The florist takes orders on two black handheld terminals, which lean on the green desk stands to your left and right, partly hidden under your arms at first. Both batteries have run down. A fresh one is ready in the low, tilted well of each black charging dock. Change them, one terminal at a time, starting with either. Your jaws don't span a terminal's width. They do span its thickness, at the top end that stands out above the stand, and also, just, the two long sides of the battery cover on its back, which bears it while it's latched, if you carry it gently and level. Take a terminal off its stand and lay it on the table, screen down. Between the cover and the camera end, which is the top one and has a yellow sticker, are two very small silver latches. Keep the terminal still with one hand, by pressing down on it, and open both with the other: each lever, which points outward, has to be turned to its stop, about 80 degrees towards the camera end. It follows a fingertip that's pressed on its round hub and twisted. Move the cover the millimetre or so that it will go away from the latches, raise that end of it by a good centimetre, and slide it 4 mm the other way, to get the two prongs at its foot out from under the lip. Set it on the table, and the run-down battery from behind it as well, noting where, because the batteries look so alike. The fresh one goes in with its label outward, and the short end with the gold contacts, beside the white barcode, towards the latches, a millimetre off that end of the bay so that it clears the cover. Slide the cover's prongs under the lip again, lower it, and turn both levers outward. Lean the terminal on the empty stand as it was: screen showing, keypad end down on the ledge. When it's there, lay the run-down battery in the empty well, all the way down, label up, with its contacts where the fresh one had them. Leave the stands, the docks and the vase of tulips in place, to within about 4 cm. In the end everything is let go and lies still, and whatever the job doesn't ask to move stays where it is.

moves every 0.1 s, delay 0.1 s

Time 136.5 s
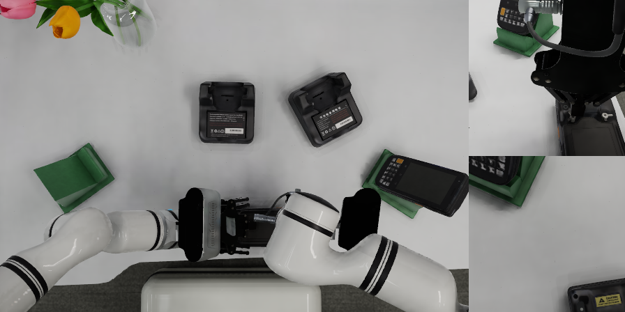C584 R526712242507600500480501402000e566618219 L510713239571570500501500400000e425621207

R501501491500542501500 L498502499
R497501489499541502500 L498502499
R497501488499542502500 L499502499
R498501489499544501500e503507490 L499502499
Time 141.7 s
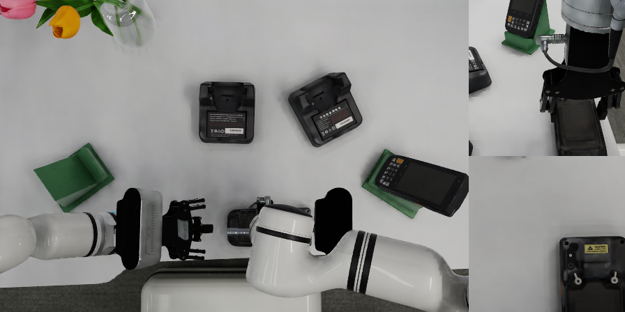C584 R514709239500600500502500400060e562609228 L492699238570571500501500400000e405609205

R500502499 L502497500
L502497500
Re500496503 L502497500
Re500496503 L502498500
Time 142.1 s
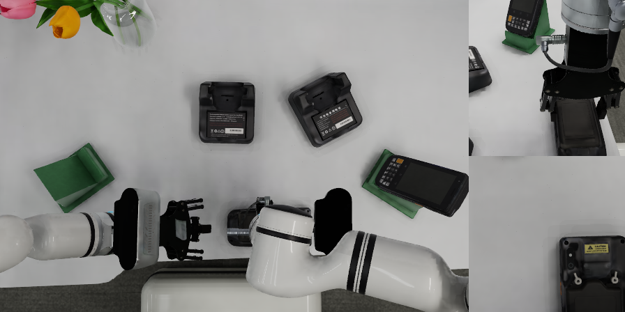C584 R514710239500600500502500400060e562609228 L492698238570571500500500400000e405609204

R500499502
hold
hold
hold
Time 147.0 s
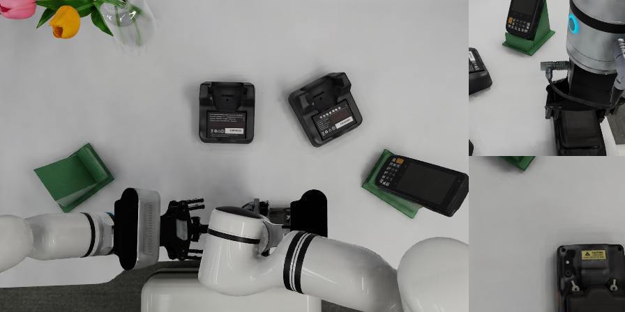C584 R515713238517599500502500400055e546605228 L492698238571571500501500400000e405609204

R502496502
R501494502
R501491502
R501488502
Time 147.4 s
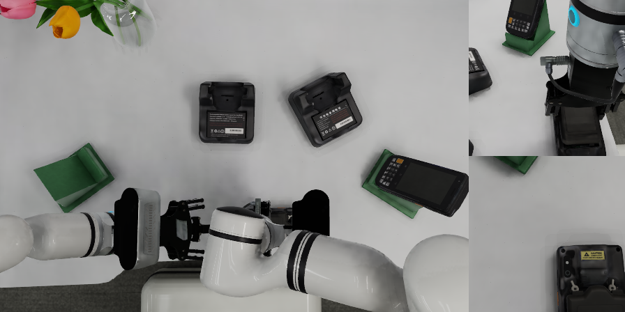C584 R516711238517599500502500400055e547605229 L492698238571571500501500400000e405609204

R501492503
R501497503
R500499502
hold
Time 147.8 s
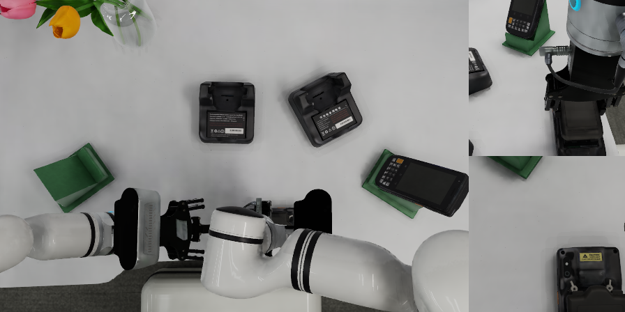C584 R516709239517599500502500400055e548603230 L492698238571571500501500400000e405609204

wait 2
R503500507500500501490
R505500512
R511500525500501504490
R514500534500501507490
R521501543502502507490
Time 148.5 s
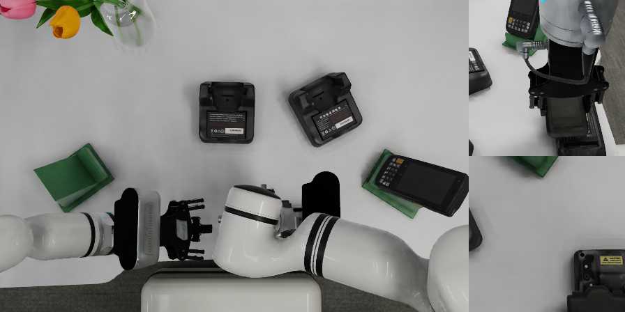C584 R519709248511599500503499400055e552603231 L492698238571571500501500400000e405609204

R521501543501502508490
R518508536501503507490
R515515529501503505490
R506520513500501503490
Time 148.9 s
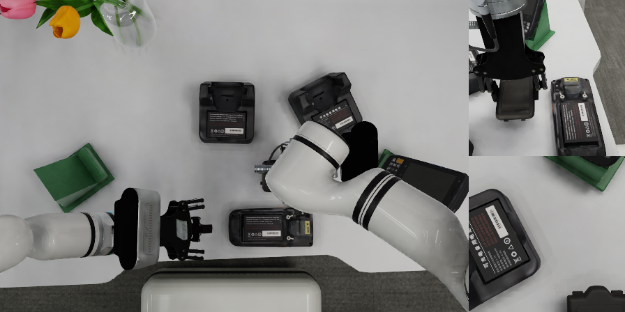C584 R525711263503600501502501400055e558602232 L492698238571571500501500400000e405609204

R500522502
R496518496
R497512497
R496507499
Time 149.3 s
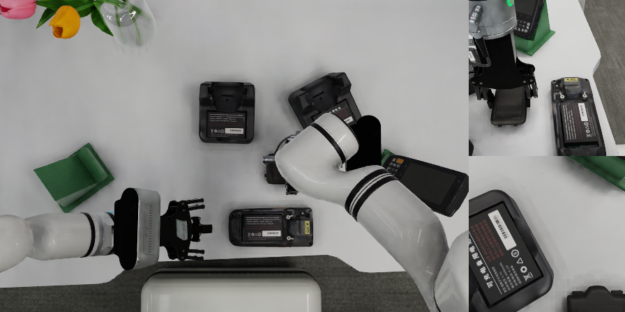C584 R527718265501600501501501400055e553606229 L492698238571571500501500400000e405609204

R497504499
R497502499
R498501499
hold
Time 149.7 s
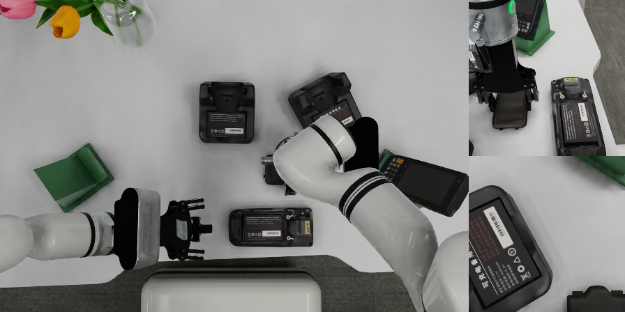C584 R526720265501600501501501400055e551607228 L492698238571571500501500400000e405609204

hold
hold
hold
R500500500500500500514
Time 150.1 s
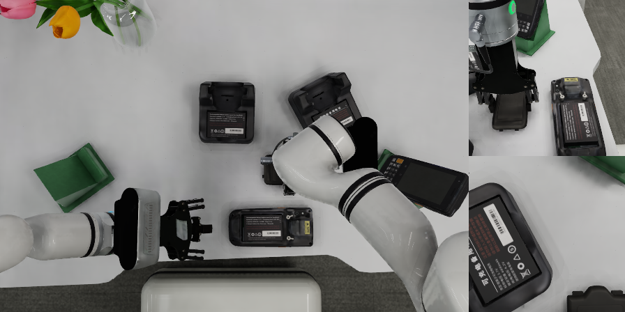C584 R526719265501600501501501400055e551607228 L492698238571571500501500400000e405609204

R500500500500500500507
R500500500500500500505
hold
hold
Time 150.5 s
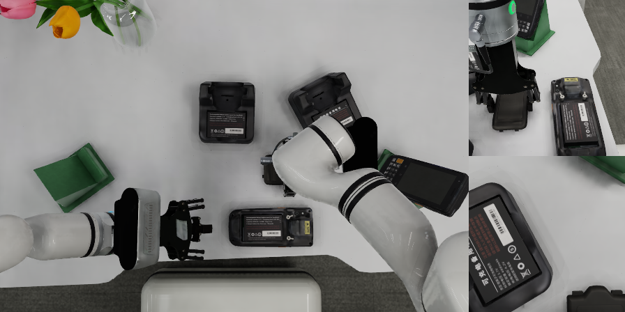C584 R526719265501600501501501400060e551607228 L492698238571571500501500400000e405609204

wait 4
R500498500
R500495500
R502489501
R503485501
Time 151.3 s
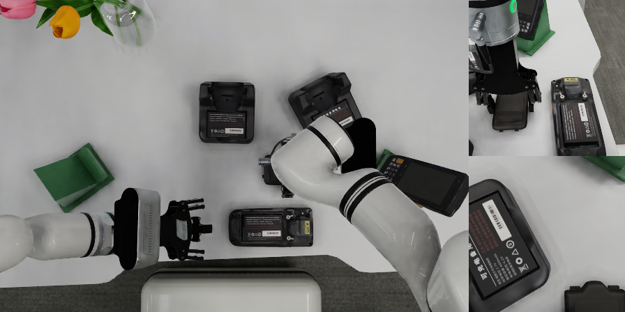C584 R525718264500600501501501400060e553606229 L492698238571571500501500400000e405609204

R499481495500500500496
R495478488
R485481473
R478485461
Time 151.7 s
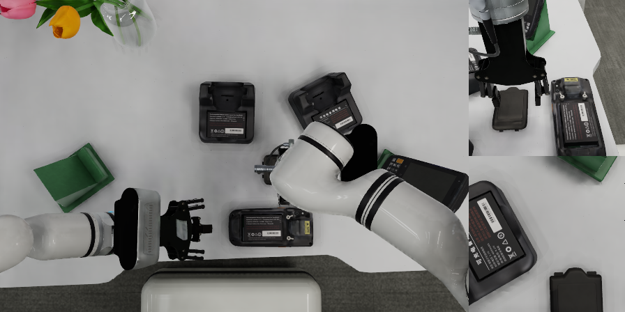C584 R521710258500600501500501400057e559603232 L492698238571571500501500400000e405609204

R474490456
R476493460
R481495471
R486496479
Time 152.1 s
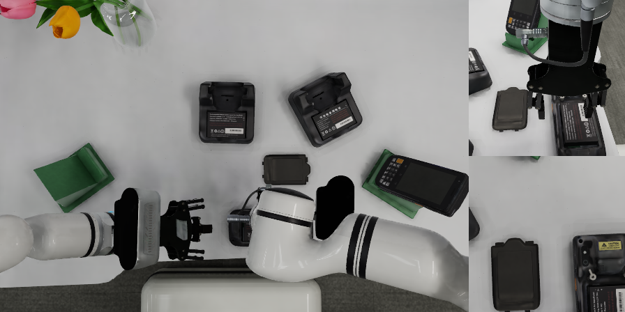C584 R512707240500600500500500400057e560602232 L492698238571571500501500400000e405609204

R495498491
R498499497
hold
hold
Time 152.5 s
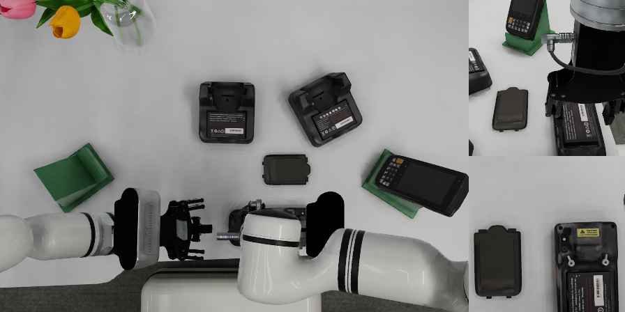C584 R510706238500600500501500400057e559603232 L492698238571571500501500400000e405609204

hold
R502502501
R503505501
R505510500
R506513499
R506512498
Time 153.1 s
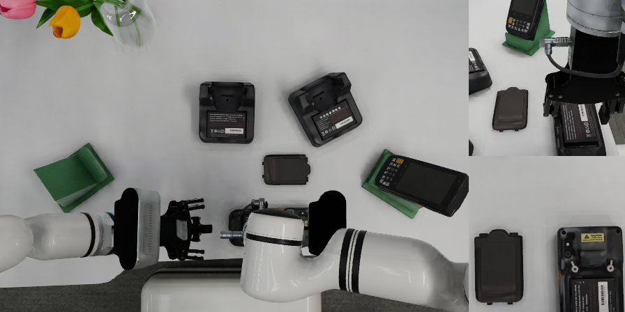C584 R512709239501600501501501400057e559604231 L492698238571571500501500400000e405609204

R504511499
R501510499
R500508499
R499506498
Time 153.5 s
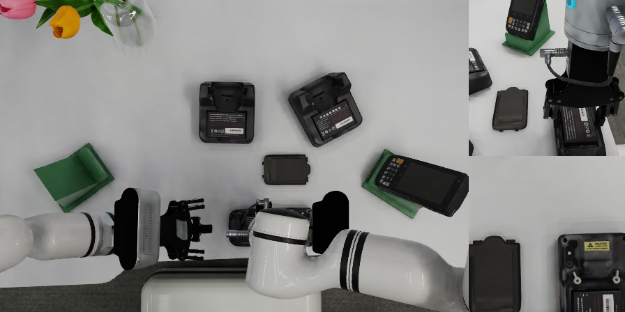C584 R514713239501600501501501400057e559606230 L492698238571571500501500400000e405609204

R500506499
R500504499
R500502499
R499501500499500500460
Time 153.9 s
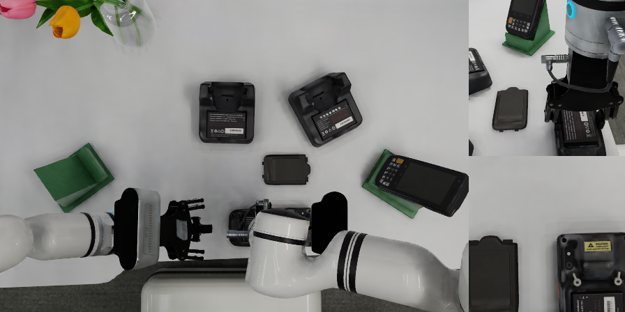C584 R514715238501600501501501400057e559607229 L492698238571571500501500400000e405609204

R499501500499500500460
R499500500499500501460
R499500500500500501460
R500500500500500500460
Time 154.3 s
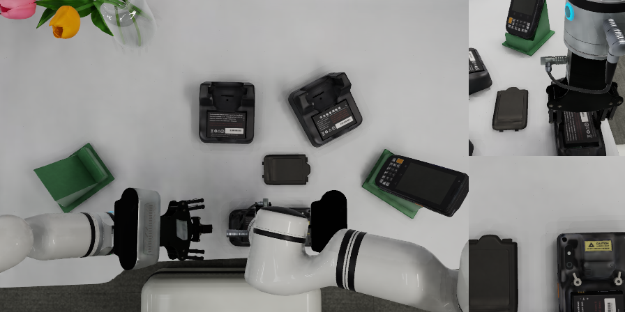C584 R513715238500600500501500400046e559607229 L492698238571571500501500400000e405609204

hold
hold
hold
hold
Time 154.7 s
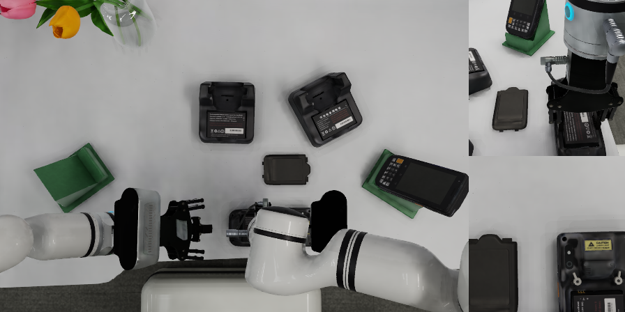C584 R513715238500600500502500400046e559607229 L492698238571571500501500400000e405609204

R500499500
R500497500
R499492500
R500487501
R503484502
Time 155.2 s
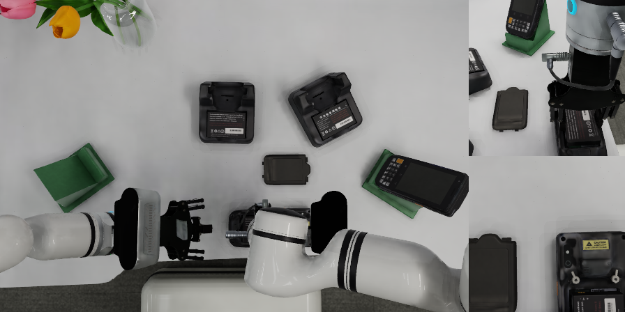C584 R513713238500600500502500400046e560606230 L492698238571571500501500400000e405609204

R505482503
R518485506
R530489508
R546495511
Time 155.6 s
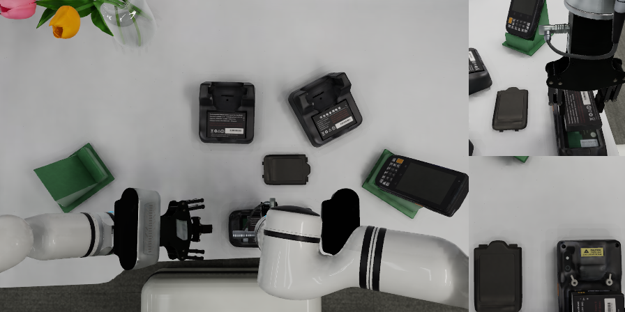C584 R517707239500600500503500400046e565602232 L492698238571571500501500400000e405609204

R553499512
R556501513
R554501512e542495485
R544507509e531501485
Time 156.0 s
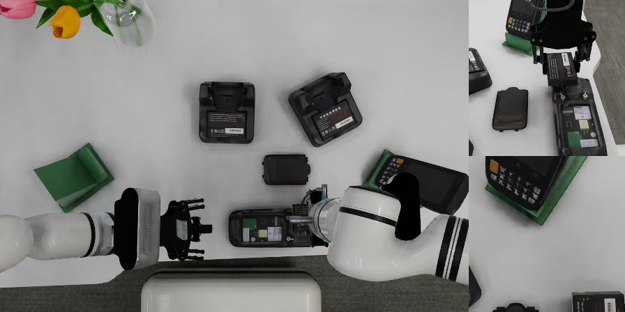C584 R537706244500600500503500400046e581599230 L492698238571571500501500400000e405609204

R535515506500503500490
R518521503
R508524501
R499520498
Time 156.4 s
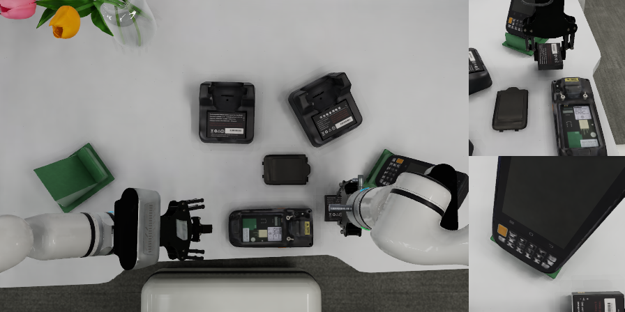C584 R549712247501600500501500400046e588601226 L492698238571571500501500400000e405609204

R498515498
R499509499
R498505499
R499503499
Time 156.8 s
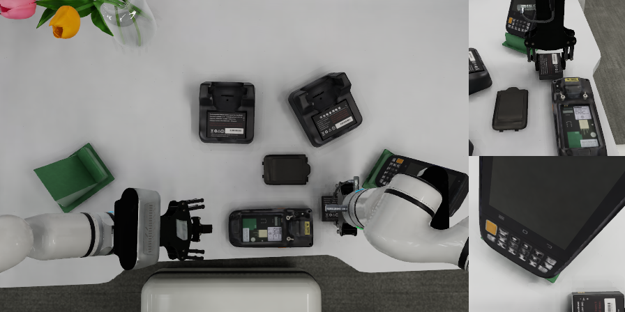C584 R549718247500600500501500400046e586604225 L492698238571571500501500400000e405609204

hold
hold
hold
R500500500500500500514
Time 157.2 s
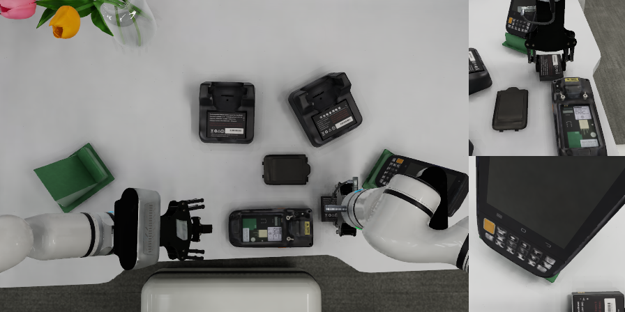C584 R549718247500600500501500400046e586605224 L492698238571571500501500400000e405609204

R500500500500500500511
R500500500500500500509
hold
hold
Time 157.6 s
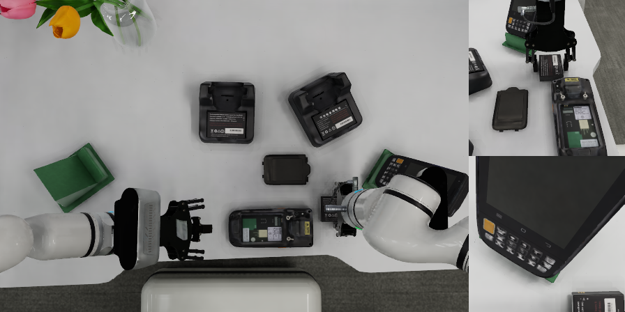C584 R549718247500600500501500400055e586605224 L492698238571571500501500400000e405609204

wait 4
R500498500
R500495500
R501488500
R501482502
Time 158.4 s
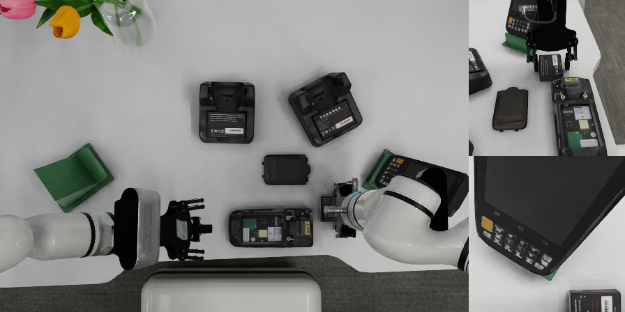C584 R548716246500600499501499400056e587603225 L492698238571571500501500400000e405609204

R501476511502497500500
R501473520503494501500
R500476541507486502500
R500480558511480502500
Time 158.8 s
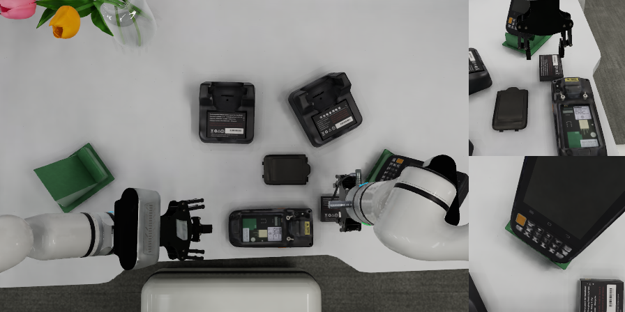C584 R547708252498600502510503401056e588598227 L492698238571571500501500400000e405609204

R498483567513479503500
R497486566513479503500e493499504
R498490549509486501500e493503503
R497495529505492501500
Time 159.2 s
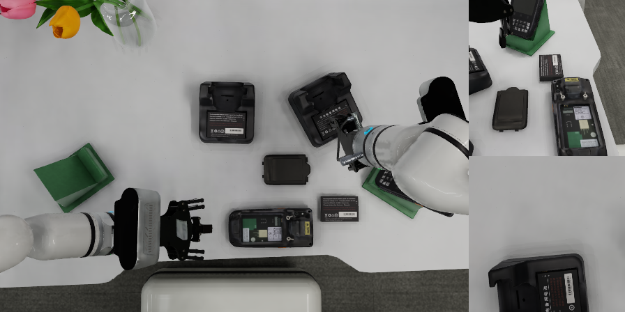C584 R546701280491598519542521412056e587595229 L492698238571571500501500400000e405609204

R496498512502496501500
R498499504
hold
hold
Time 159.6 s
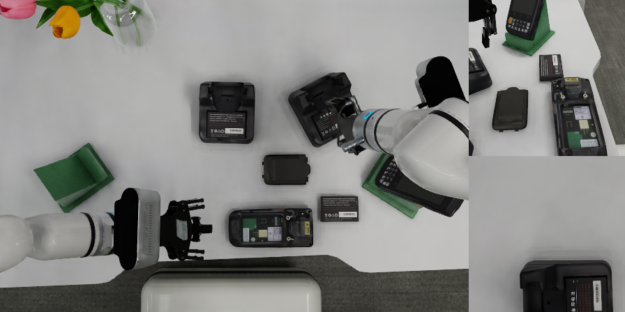C584 R545701283489597520545523414056e585596230 L492698238571571500501500400000e405609204

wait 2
R500501501
R501503502
R500505502
R499505503
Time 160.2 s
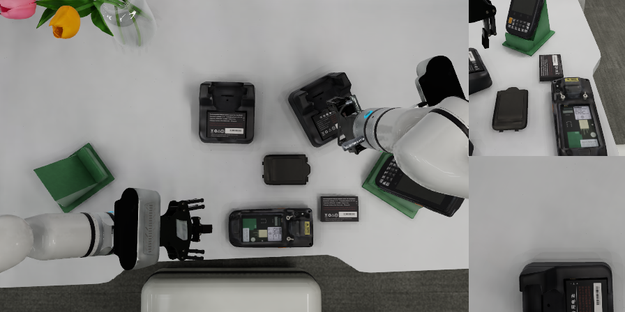C584 R546702283490597520545523414056e584597230 L492698238571571500501500400000e405609204

R499505502
R499504502
R499504502
R499505502
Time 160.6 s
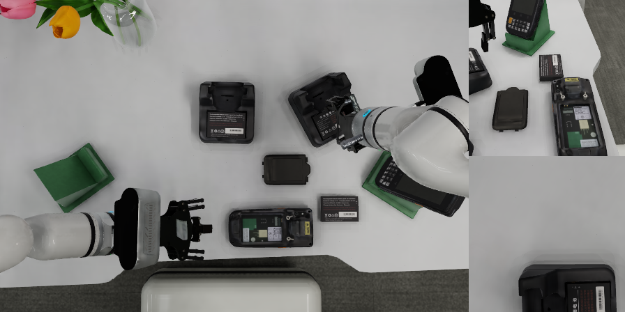C584 R546704284490597520545523414056e583598230 L492698238571571500501500400000e405609204

R499504502
R498504502
R498505502
R498505501
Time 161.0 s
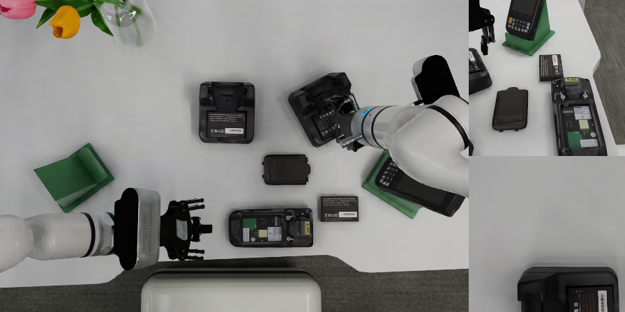C584 R546706284490597520545523414056e582599230 L492698238571571500501500400000e405609204

R498505501
R498506502
R498505502
R497504501
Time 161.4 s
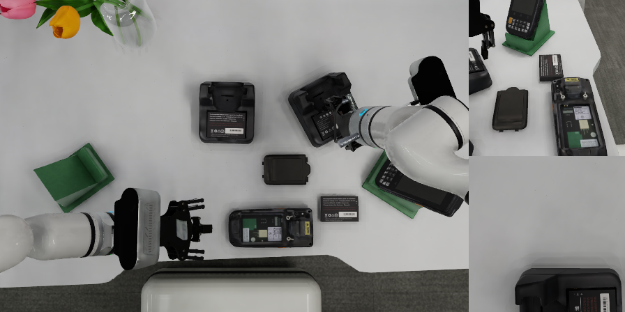C584 R546708285490597520545523414056e580601229 L492698238571571500501500400000e405609204

R498504501
R498504502
R498504502
R498504501
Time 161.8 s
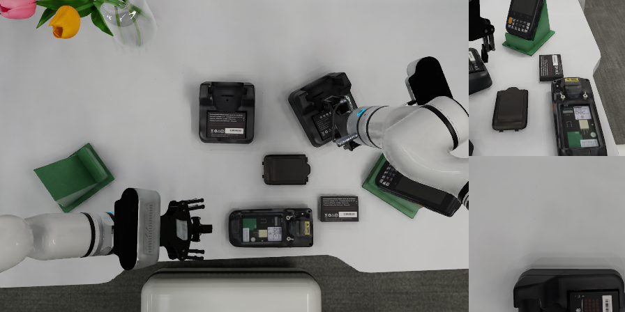C584 R545710285490597520545523414056e578602229 L492698238571571500501500400000e405609204

R498503501
R498502501
R498502501
hold
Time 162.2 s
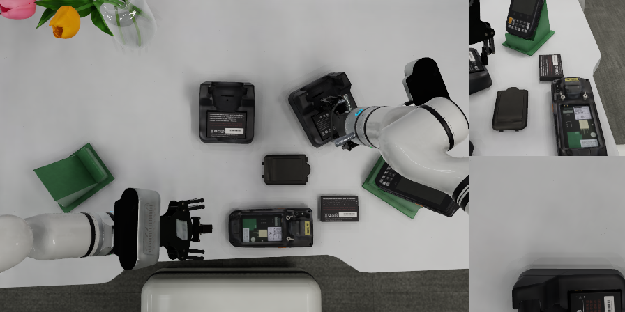C584 R545711285490597520545523414056e577603229 L492698238571571500501500400000e405609204

hold
hold
hold
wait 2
R500500500500500500460
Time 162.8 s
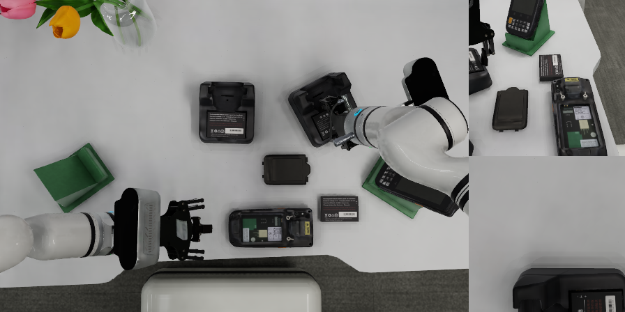C584 R545712286489597520545523414056e576603229 L492698238571571500501500400000e405609204

R500500500500500500460
R500500500500500500460
R500500500500500500460
R500500500500500500460
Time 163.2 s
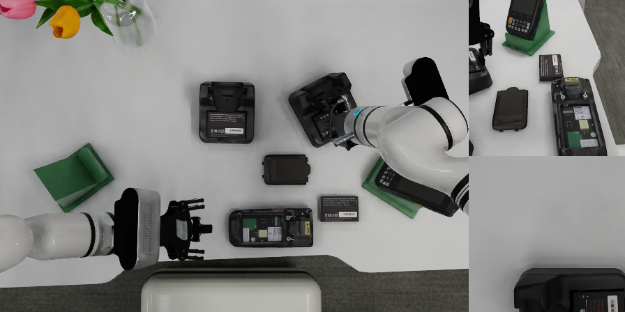C584 R545712286489597520545523414046e577603229 L492698238571571500501500400000e405609204

R500499500
R500498500
R501495499
R503493499
R504490498
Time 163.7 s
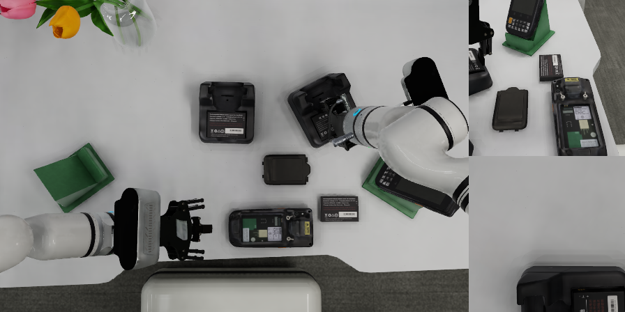C584 R544710285489597520545523414046e578602229 L492698238571571500501500400000e405609204

R505488497
R505484496
R505482494
R497486485497504499490
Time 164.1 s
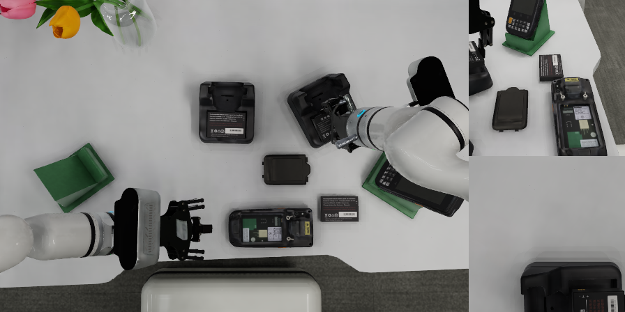C584 R544703283489597520545523414046e582599230 L492698238571571500501500400000e405609204

R489492476495507499490
R476498467493508499490
R470503461491510498490
R466506458490510498490
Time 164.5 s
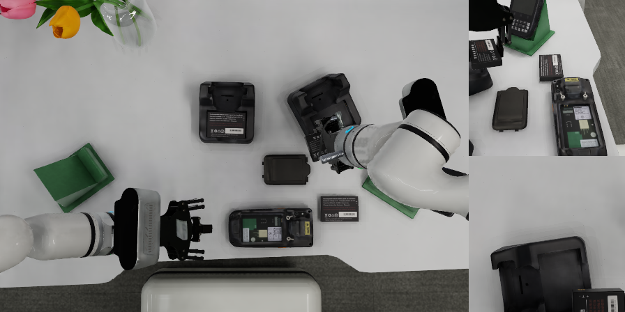C584 R538702272492599513533515407046e581597231 L492698238571571500501500400000e405609204

R466506459491509499490
R466506458491510498490e475514500
R465506456490511497490e470516499
R464508456490510497490
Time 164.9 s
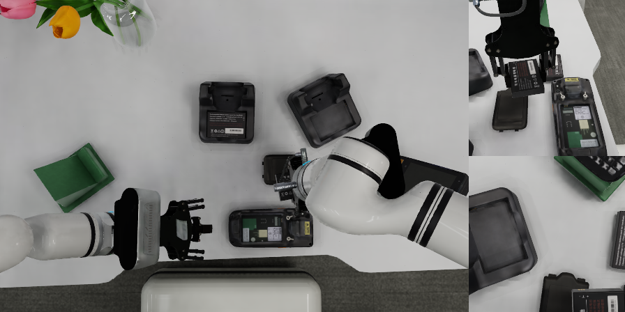C584 R525704255497600500515501401046e571601232 L492698238571571500501500400000e405609204

R466508458491510497490
R475509468494507498490
R483511478496504499490
R494510491
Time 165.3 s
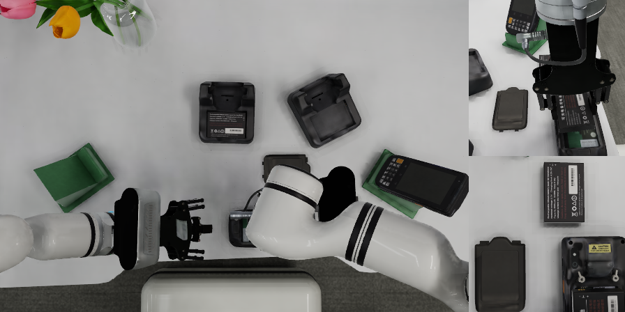C584 R514709239500599489501489401046e560606230 L492698238571571500501500400000e405609204

R497507497
R500504500
R500503500
hold
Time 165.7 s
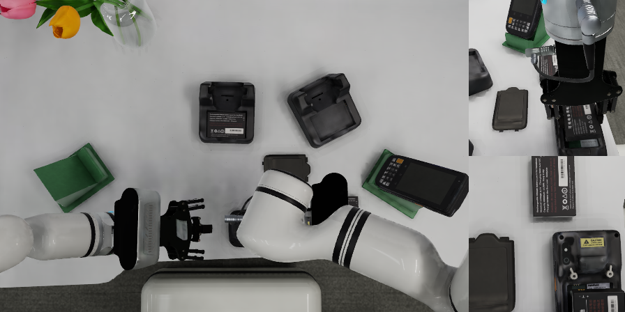C584 R513710238500599489501489401046e557607229 L492698238571571500501500400000e405609204

hold
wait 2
R501502499
R500503499
R500505499500499500490
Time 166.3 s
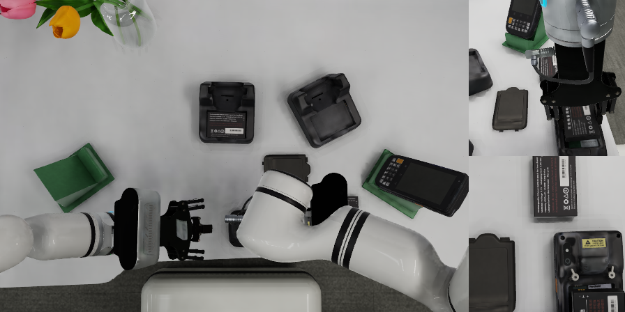C584 R513711238500599489501489401046e557607229 L492698238571571500501500400000e405609204

R500506499
R500505499
R500504499
R500503500
